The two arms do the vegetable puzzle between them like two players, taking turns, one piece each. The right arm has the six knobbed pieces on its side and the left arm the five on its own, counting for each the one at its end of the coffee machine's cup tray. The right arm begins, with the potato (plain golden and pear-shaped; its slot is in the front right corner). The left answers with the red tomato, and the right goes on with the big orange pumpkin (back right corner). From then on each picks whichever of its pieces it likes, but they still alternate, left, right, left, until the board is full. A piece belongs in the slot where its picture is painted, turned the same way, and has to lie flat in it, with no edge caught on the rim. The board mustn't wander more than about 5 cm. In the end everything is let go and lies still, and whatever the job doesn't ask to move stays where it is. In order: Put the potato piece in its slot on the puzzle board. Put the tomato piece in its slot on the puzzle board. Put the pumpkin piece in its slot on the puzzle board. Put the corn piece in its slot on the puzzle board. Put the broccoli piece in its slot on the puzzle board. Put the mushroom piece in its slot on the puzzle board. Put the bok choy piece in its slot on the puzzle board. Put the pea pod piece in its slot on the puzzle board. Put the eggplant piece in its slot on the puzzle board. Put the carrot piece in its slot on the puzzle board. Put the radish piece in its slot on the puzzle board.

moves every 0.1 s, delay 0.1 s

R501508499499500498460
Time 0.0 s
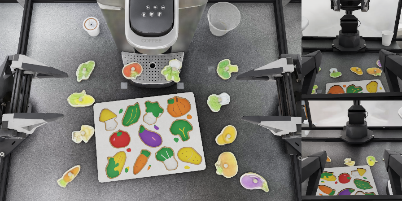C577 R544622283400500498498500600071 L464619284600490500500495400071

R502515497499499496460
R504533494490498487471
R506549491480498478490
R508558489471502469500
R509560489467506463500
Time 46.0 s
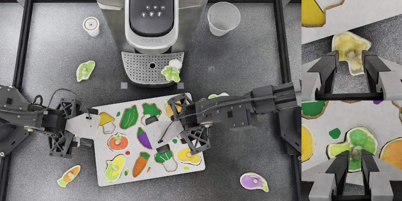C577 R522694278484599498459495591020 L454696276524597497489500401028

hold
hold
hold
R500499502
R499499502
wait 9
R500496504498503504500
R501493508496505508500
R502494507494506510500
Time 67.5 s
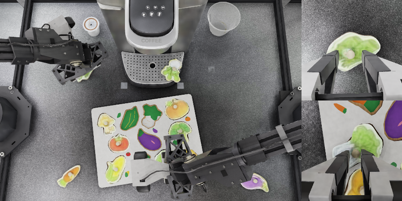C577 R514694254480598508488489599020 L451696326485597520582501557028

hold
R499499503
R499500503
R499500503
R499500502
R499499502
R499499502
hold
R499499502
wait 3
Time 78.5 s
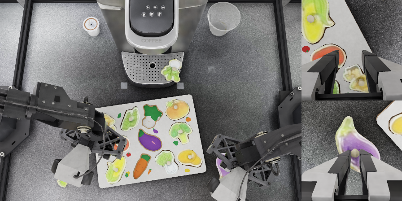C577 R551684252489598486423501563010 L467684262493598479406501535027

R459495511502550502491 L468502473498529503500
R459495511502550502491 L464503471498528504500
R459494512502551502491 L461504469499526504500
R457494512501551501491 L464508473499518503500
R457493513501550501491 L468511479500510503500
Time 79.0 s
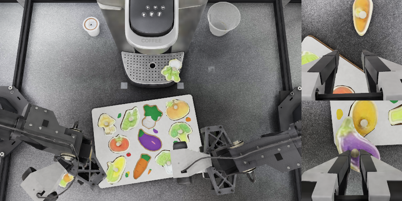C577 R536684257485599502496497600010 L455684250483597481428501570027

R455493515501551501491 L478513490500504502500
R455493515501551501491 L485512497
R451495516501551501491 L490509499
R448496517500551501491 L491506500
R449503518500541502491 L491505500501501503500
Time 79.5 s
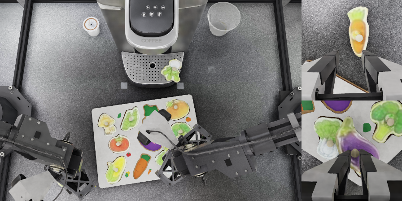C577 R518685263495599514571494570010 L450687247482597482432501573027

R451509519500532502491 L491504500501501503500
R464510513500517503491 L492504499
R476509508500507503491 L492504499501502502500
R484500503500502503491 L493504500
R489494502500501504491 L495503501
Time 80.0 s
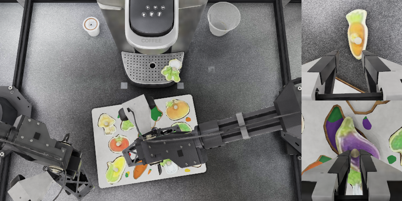C577 R505692268501599515591492541010 L449688246481597482433500574027

R491491501500501504491 L497502501
R492491500500501504491
R493491500500501503491
R493491500500500503491
R494492501
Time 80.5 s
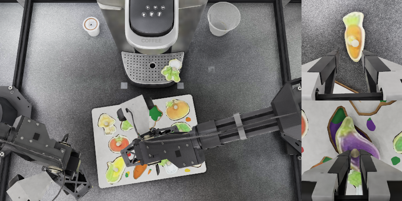C577 R504692268501599515591493541010 L448688247480597483433500574027

R495493502
R497495501
R498496501
R498496500
R499496500
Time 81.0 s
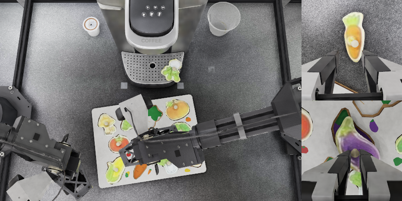C577 R502691268499599515591494541010 L448688247480597483433499574027

R500497500
R500498500
hold
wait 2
R499507501 L499507500
R498513502499500500491 L498513499
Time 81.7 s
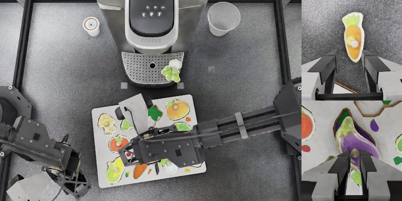C577 R502690268498599515591495541010 L448689247480597483433499574027

R498513502 L496516500
R501513503 L496515501
R503511501 L497513502
R503510500 L498510501
R504509499 L499505501
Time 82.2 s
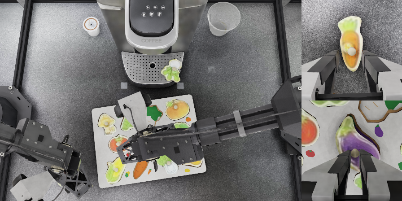C577 R500691269496599514592498540010 L447695247480597483433499574027

R504509499 L499502500
R504509500
R503507500
R502505500
R502503500
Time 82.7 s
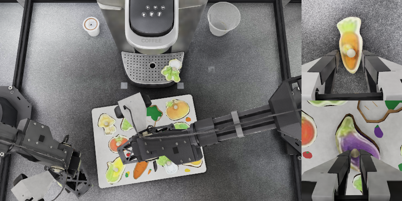C577 R501693269498599514591496541010 L446696247480597483433499574027

R498501504500502500491
R495500508
R494500509
R494500508
R496500507
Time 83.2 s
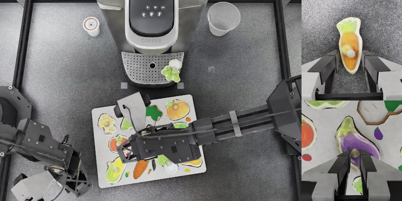C577 R500694270498599514591496540010 L446696247480597483433499574027

R497500506
R496500506500502500520
R496500506500502500520
R497499505500502501515
R498497499
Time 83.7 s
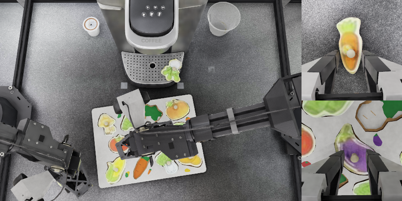C577 R500694273499599514592495538027 L446696247480597483433499574027

R498497495
R500498495
R499497495
R499497495
R499497497
R499497499
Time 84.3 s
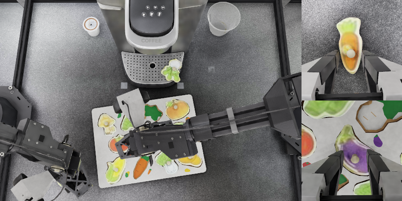C577 R500694272499599514592496539028 L446696247480597483433499574027

R500498500
hold
R500498501
hold
hold
hold
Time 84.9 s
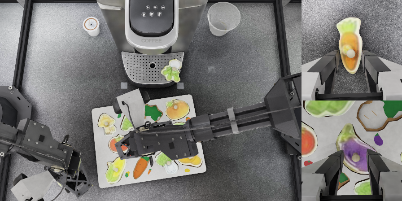C577 R500694272498599514592496538028 L446696247480597483433499574027

hold
R500497500 L501499500500499500472
R500493500 L501499500500500500472
R501484502502499501500 L500500500500499500486
R502476504504499502500 L500500500500500500491
R508476515509498504500 L501493500500499500491
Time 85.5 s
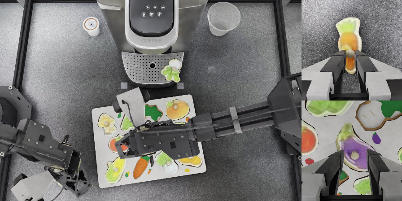C577 R500690273497599515592497538028 L446696247480597483433499574010

R514480523513497505500 L500486499500498500491
R520489530517496506500 L503476500499484500491
R522495534518496507500 L507468499498470498491
R522499534519494508500 L517471501498458498491
R521500534520494508500 L522477504498452498491
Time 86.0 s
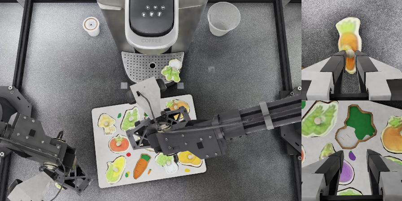C577 R506682285484591538591499542028 L447687247485596477413499549010

R520501532520494508500 L526485506498449498491
R520502530519494507500 L528490507498448497491
R520502530518495507500 L528494507499448496491
R519502529517495506500 L527496506499448496491
R519503529517495506500 L525497506499452496491
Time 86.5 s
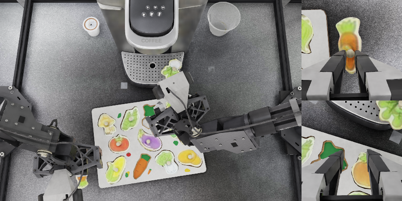C577 R513679299467574559588502547028 L459684250509596475406500467010

R520503530516495505500 L524497505500455496491
R521505533515495504500 L521498504501459496491
R522505536514496503500 L521497504501461496491
R518508536509498501500 L522497502501463496491
R514510532506499498500 L524496502501464496491
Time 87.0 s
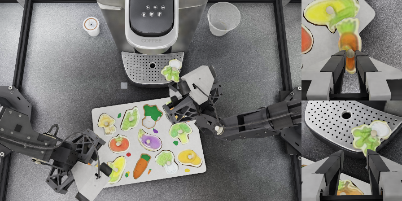C577 R520678311456557569585503552028 L466685253524596489451502413010

R509513523503500497500 L525496502502464495491
R504513516502500497500 L525495503503463496491
R504512509501500496500 L527495504503460496491
R505512506501500496500 L528495504503457496491
R506512504501501496500 L530495505503454497491
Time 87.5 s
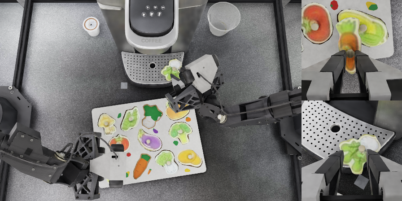C577 R520678316454556569585504553028 L474685255527596508509505401010

R507512504502501495500 L532495504504452497491
R506512505501501496500 L534497504504451498491
R507512505501501496500 L536498504504451498491
R506508504501501497500 L536504500503461498491
R504505503 L534511497502469499491
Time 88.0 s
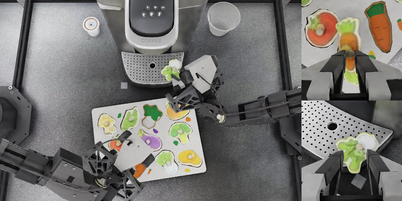C577 R521681317456557570585501553028 L487687256510595531579511440010

R501502501 L527512495501483498491
L519510494500493498491
R501501501 L512502497500498497491
L509496498500499497491
L508493499500500497491
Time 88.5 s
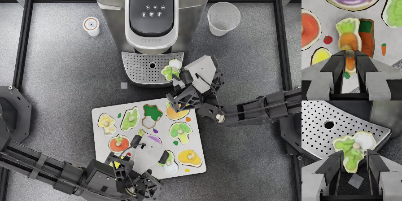C577 R521681317457557570585500552028 L492693255504594533587513453010

L508493500500500497491
L507493499500500497491
L507493500500500497491
L505494500
L503495500
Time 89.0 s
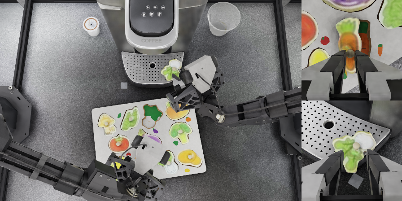C577 R521681318457557570585500552028 L493692254505594533588512453010

L502496500
L502496499
L501496499
L501496500
L501497500
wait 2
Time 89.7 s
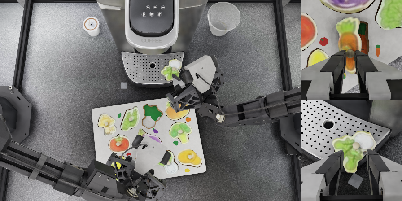C577 R521681318457557570585500552028 L494692254506594533588511453010

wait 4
R499506504 L501505498500501499491
R496511508 L503510496501502499491
R496513512 L501510496
R493511512 L499511496
R493508508 L498510497
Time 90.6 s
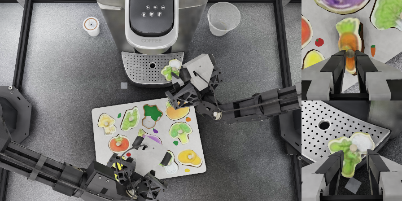C577 R521685321458557570585499552028 L495692254509594533587508452010

R491504506 L498510499
R494501503 L498509500
R495499502 L498509499
R496498500 L498507500
R496498500 L498504500
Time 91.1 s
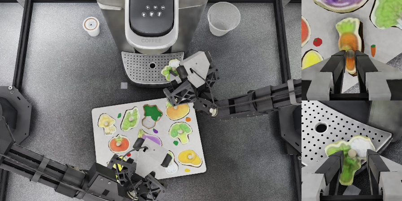C577 R520687323458557570585499552028 L495693253508594534587510452010

R496497500 L500502500
R497498499
R497498499 L501501494500502500491
L502501490500503500491
L501500490500503500491
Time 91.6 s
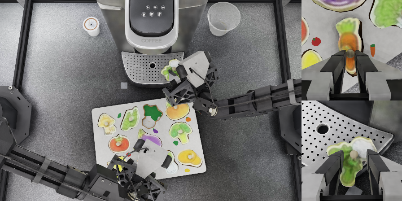C577 R519687323457557570585499552028 L495694252508594534587510452010

L499500493
L500500495
L500500495
L499501496500502501519
L499500496499502500519
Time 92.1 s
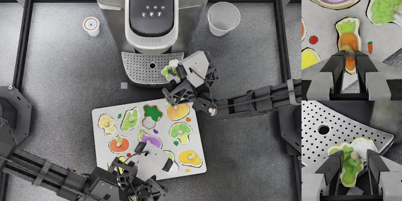C577 R519687323457557570585500552028 L496694251509594534586510450013

L499500497499501500515
hold
L500499504
L500499504
L500499504
L500499503
L500499503
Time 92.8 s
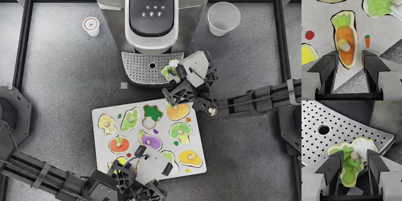C577 R519687323457557570585500552028 L496694249509594533585509449028

hold
hold
hold
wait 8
R500500500500499500472 L500492500
R500500501500500500472 L500486500
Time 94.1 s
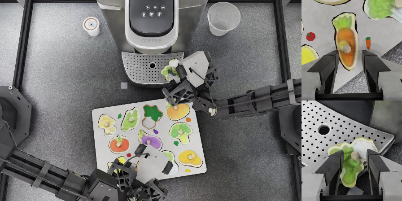C577 R519687323457557570585500552022 L496694250509594533586509449028

R500500500500499500485 L495469504504508497500
R501501500500500499492 L491454507507515493500
R503494498500499501492 L475447516512526487500
R505490495500498501492 L461448520514536483500
R512489494496487495492 L455452523514542479500
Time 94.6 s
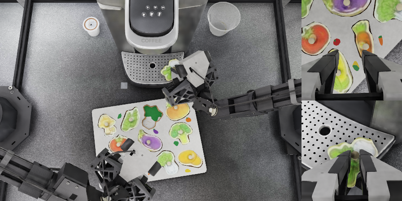C577 R519686323456556570585501552009 L489677256526589538574507433028

R519492494492477488492 L455454525513544476500
R523495497491468486492 L455457525510544474500
R526499499491464486492 L454458525508544474500
R525502497493461491492 L459465521505537478500
R523502495494460496492 L464472520503529483500
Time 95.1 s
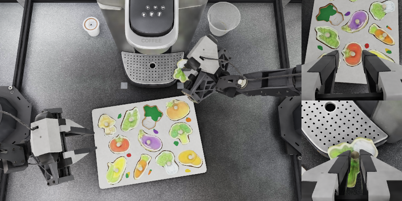C577 R526682321443571542555494583009 L469654268577562515519499402028

R523506494497462499492 L473482514501520490500
R517505495498474502492 L487493506499509496500
R514503494497476507492 L492498502497506498500
R517504494497473511492 L491497500499507499500
R523507496497471515492 L491495504498506499500
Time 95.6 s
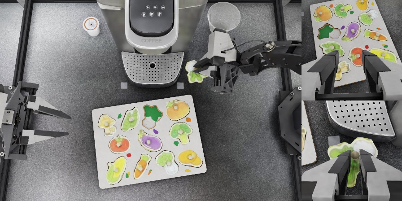C577 R534683320430571509506494600009 L459644274588548495493501400028

R521516496495479514492 L490494505497504501500
R517522496493487512492 L489493506496501502500
R510523493494494507492 L492495503496500503500
R505520494495499504492 L496494501497500503500
R502518495497501501492 L501496499498500503500
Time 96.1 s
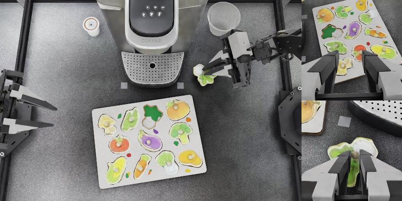C577 R541690320421559487480496598009 L452640277588546491489501401028

R501517496497501501492 L504498498498500503500
R501511495497501501492 L506499497
R501505495497500500492 L507499497
R501503494 L507499498
R501502495 L507499498
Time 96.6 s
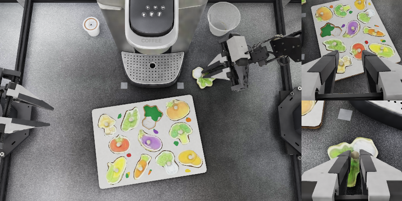C577 R541694319421559486480496598009 L451640277588547490489499401028

R501501496498501501520 L505501498
R501501496498501501520 L504500499
R501502496498500500516 L502500500
R501501497
hold
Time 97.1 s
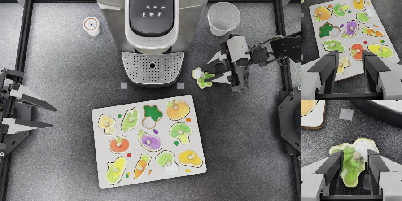C577 R541694319420559486481498598028 L452640277587548489489498401028

hold
hold
R500494500
R500488500
R500485501502502500500
R499485502503505499500
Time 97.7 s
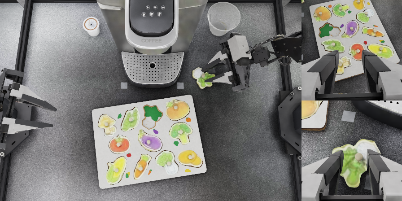C577 R541692318420559485481498598028 L453640277587548489489498401028

R500489500501517492500
R499491501499529487500
R500493501494539484500
R501493501490547483500
R503494502487550484500
